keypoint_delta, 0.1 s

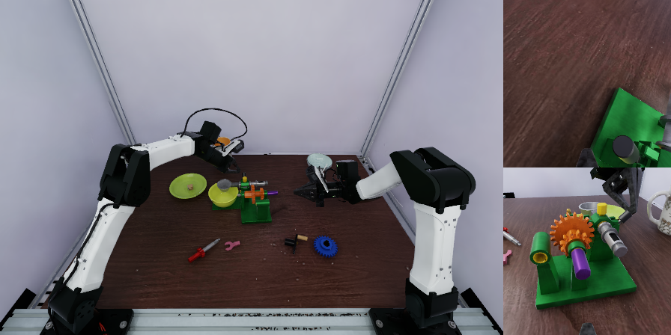R 166 568 556, -97 21 12, 12 1 99, 0. L -52 563 670, 69 70 19, 52 -29 -81, 0. Camera 665, 0 63 77, 100 -1 0

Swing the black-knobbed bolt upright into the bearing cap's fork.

R500500500500500500500500500 L503505496498504494499504495
